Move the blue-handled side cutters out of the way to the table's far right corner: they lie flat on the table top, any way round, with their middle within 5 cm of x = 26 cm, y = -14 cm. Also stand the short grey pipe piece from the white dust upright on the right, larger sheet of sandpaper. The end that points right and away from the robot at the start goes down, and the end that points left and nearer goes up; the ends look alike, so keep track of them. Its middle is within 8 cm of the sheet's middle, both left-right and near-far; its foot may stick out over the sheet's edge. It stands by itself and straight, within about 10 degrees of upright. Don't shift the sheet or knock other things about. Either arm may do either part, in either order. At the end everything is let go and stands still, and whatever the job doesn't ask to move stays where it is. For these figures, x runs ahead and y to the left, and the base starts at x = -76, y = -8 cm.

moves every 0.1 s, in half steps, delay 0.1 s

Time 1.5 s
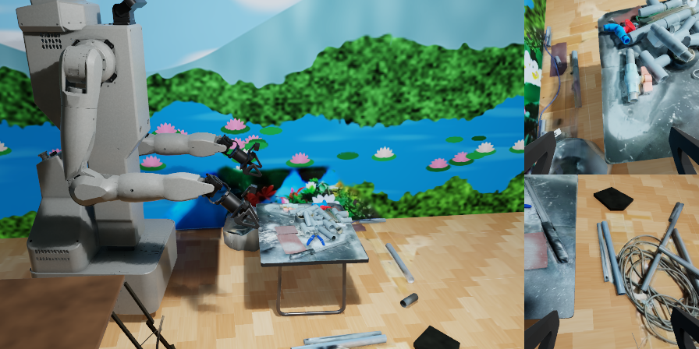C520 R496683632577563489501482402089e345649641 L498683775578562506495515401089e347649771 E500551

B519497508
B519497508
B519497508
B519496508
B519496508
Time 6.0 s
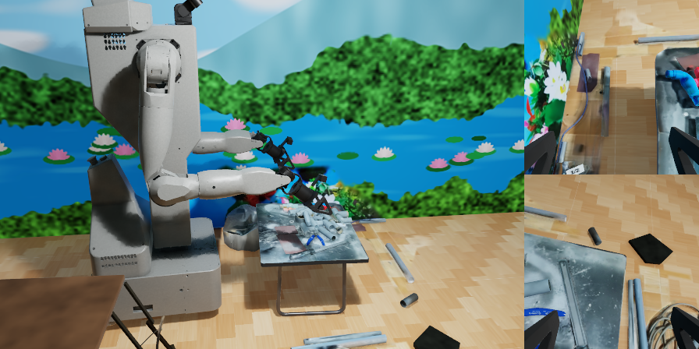C520 R562683660577563504520482404089e412649640 L536683801575562521514515402089e389649768 E500551

hold
hold
hold
R496512511497490506460
R490524522495480513460
R482542531492466523460
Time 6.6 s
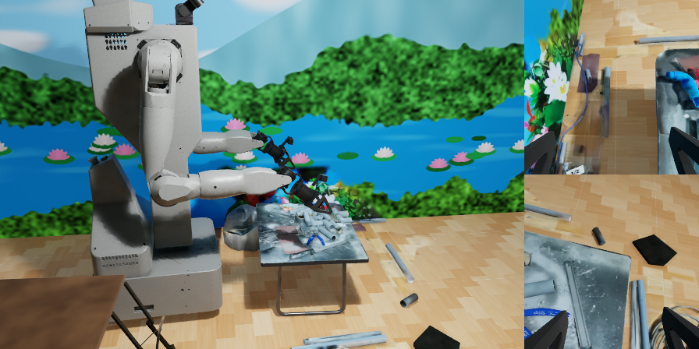C520 R561685664575565508526482405065e414649637 L537683801575562521514515402089e389649768 E500551

R483550527489460526478
R485548528485456528493
R487546526485458526500
R489546528487458526500
R491546527485458526500
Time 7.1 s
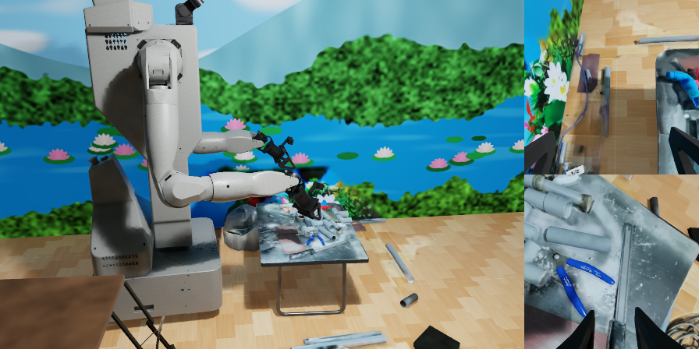C520 R553699676549583527563487423032e426644620 L537683801575562521514515402089e389649768 E500551

R493546527485456526500
R497542526487458526500
R505530517488466520500
R509520516491474515500
R516526511495486505500
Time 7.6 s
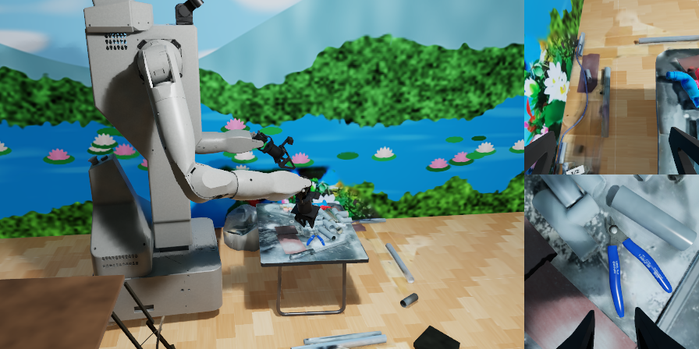C520 R546712685515594530588501453032e447637614 L537683801575562521514515402089e389649768 E500551

R522538512
R511530508
R496516509
R499500506
hold
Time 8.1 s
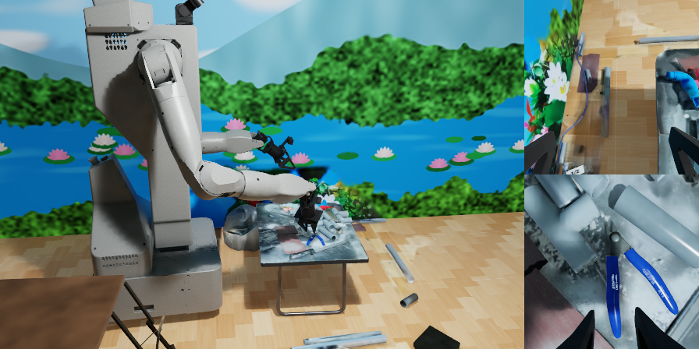C520 R549717687515594530589500455032e451636617 L537683801575562521514515402089e389649768 E500551

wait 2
R500516500500502500500
R500530500500504500500
R500526502
R497524507
R499524508
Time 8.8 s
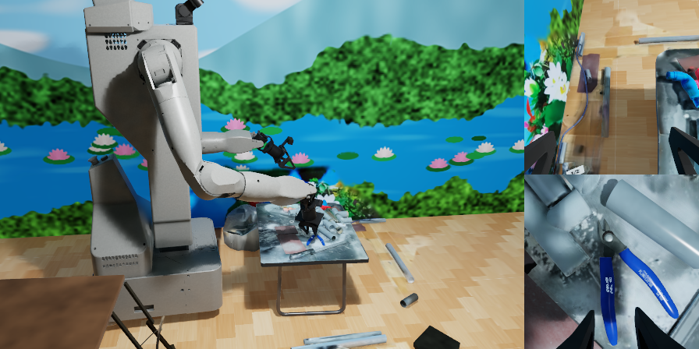C520 R550721686516594530588500453032e451637619 L537683801575562521514515402089e389649768 E500551

R502520511
R500520508
R503512507
R507508505
R507510505
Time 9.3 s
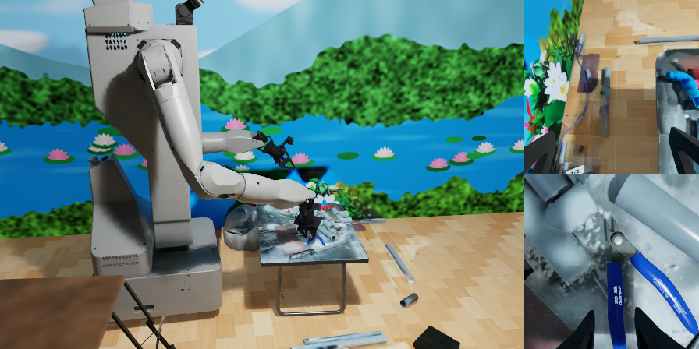C520 R549725688515594530588501453032e451638622 L537683801575562521514515402089e389649768 E500551

R505514507
R503510507
R501504506500500500468
R503500505500500498468
R504498503500500498483
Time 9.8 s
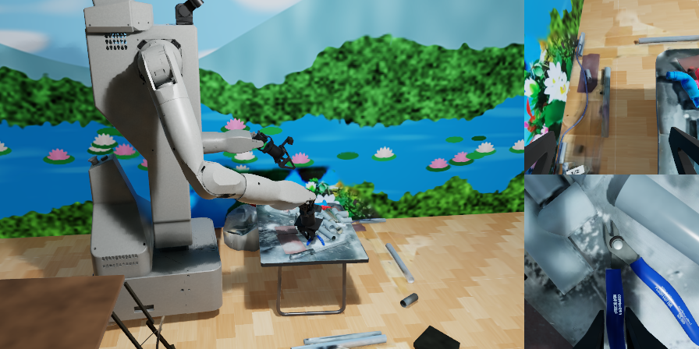C520 R549728688515594530588501453016e452638624 L537683801575562521514515402089e389649768 E500551

R502500502500500500486
R500500500500500500486
R502500502500500500486
R500500500
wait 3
R500488492
R501476486
R500458478
R499448471
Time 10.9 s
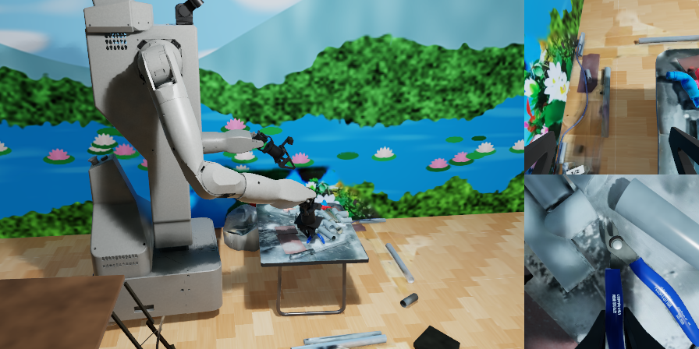C520 R550724688515594530589500454014e452638622 L537683801575562521514515402089e389649768 E500551

R525446466500512500490
R545454464500522500490
R559478466500528500490
R562496475500528500490
R556504484502524502490
